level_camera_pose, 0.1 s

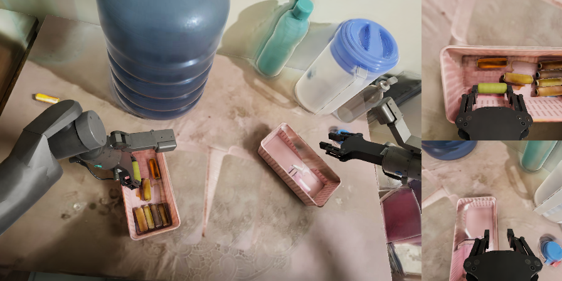R 430 572 286, -47 71 53, 74 -1 67, 34. L -52 680 207, 30 95 8, 27 0 -96, 55. Camera 706, 19 89 41, 98 -21 0
R608643321453571553574499567034 L487670302530595508527500404055

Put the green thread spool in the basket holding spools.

R608643321453571553574499567035 L487670302530595509527500404066
